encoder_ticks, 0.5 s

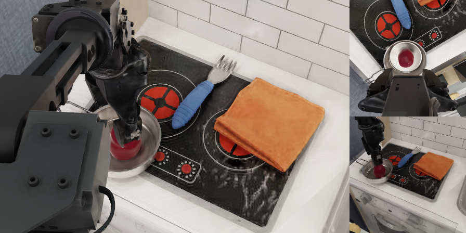R joints 25 5 30 1 55 56, 251 123 84, -1 0 -100, -52 -85 0, 55. Camera -10 -100 607, 47 26 -84, 49 -87 0
2335,2100,2387,2062,2675,2686,55

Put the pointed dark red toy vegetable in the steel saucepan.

2335,2100,2382,2062,2677,2686,56
